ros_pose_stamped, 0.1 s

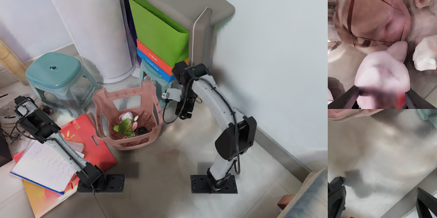R 284 -118 335, 7 2 -100, 96 -26 6, 90. L 350 725 28, 4 29 -96, 97 -22 -3, 45. Camera -146 -14 1014, 53 -1 -85, 0 -100 2
right_pose: {position: {x: 0.2838, y: -0.1178, z: 0.3352}, orientation: {x: 0.794, y: 0.607, z: 0.032, w: 0.012}}
right_gripper: {position: 0.0903}
left_pose: {position: {x: 0.3499, y: 0.7246, z: 0.0281}, orientation: {x: -0.775, y: -0.614, z: -0.105, w: 0.104}}
left_gripper: {position: 0.0447}

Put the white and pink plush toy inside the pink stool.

right_pose: {position: {x: 0.2838, y: -0.1179, z: 0.3354}, orientation: {x: 0.794, y: 0.607, z: 0.032, w: 0.012}}
right_gripper: {position: 0.0900}
left_pose: {position: {x: 0.3508, y: 0.7195, z: 0.0835}, orientation: {x: -0.778, y: -0.610, z: -0.107, w: 0.104}}
left_gripper: {position: 0.0000}
